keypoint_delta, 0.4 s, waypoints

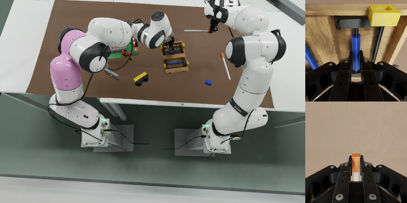R 433 1013 859, 2 100 0, -3 0 -100, 16. L 148 998 679, 33 94 5, -13 -1 99, 13. Camera 1042, 1 95 30, 100 -1 0

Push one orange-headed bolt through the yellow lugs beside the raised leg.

R500470450499500484501500516 L498484504502500488498500512
